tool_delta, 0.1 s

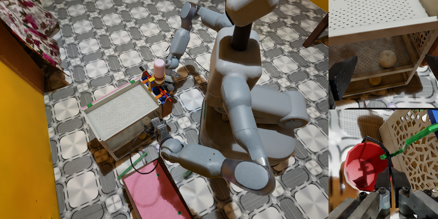R -10 1214 779, -23 70 -67, -81 -52 -27, 4. L -74 968 477, -37 56 74, 89 0 45, 87. Camera 1366, 0 87 50, 100 0 0

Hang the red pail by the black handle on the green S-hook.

R500499501500500500496 L500500500500500500501
